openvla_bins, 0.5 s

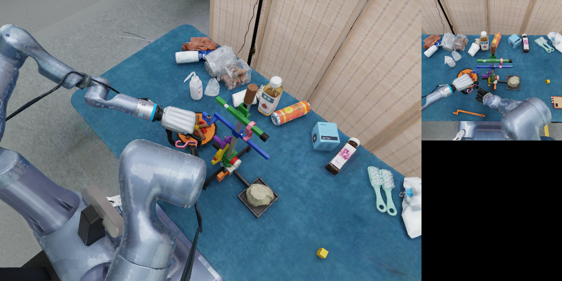R -57 25 834, 13 -81 57, 12 58 81, 10, tips -6 98 109, -20 112 139, -24 79 88, -41 80 80, -57 82 66. L -88 12 838, 8 77 63, 99 3 -16, 77, tips 4 84 137, 18 147 151, 19 78 80, 37 82 73, 54 83 64. Camera 850, 0 -46 -89

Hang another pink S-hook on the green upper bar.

128 128 128 128 128 128 0 128 128 128 128 128 128 128 128 128 128 128 128 128 128 128 128 128 129 130 128 128 229 128 128 128 128 129 128 128 128 128 128 128 128 128 128 128
